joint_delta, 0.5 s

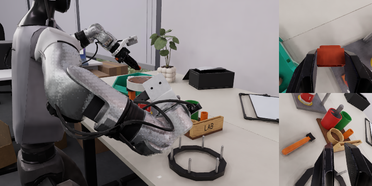R joints 13 -74 10 21 45 -60 50, 233 -240 120, 61 74 -28, 73 -40 55, 15. L joints -52 64 -15 -5 -84 68 12, 365 165 150, 66 -30 -69, -40 -92 2, 30. Camera -116 -660 327, 49 82 -29, 86 -51 0

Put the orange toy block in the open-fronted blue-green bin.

R389532503467348478450499 L532503492639589426486470
